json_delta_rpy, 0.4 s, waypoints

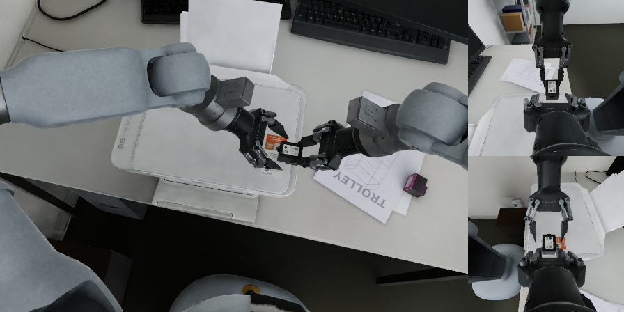R 390 -8 226, 0 57 -82, 100 0 0, 35. L 389 17 224, 0 -67 -75, -100 0 0, 71. Camera 86 53 994, 33 8 -94, 22 -98 0

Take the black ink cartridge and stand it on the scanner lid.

{"right": {"position": {"x": 0.2, "y": -0.1, "z": 0.1}, "rotation": {"roll": 0.0, "pitch": -0.1, "yaw": 0.0}, "grip": 0.19}, "left": {"position": {"x": 0.0, "y": -0.3, "z": -0.4}, "rotation": {"roll": 0.0, "pitch": 0.1, "yaw": 0.1}, "grip": 0.30}}
